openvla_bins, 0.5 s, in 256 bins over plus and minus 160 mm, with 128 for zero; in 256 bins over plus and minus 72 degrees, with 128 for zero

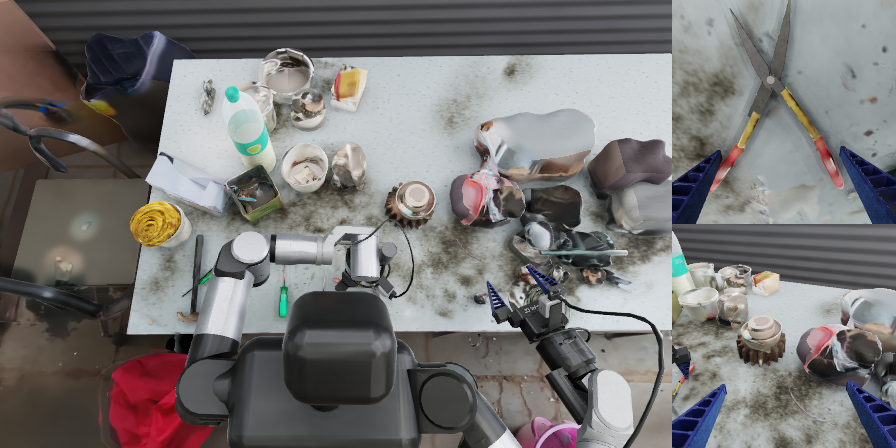R 411 125 920, -34 -76 56, 93 -35 10, 103. L 62 152 1168, 1 34 94, -67 70 -24, 102. Camera 1171, -1 -33 -94

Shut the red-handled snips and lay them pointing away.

128 128 128 128 128 128 255 128 128 129 128 128 128 68
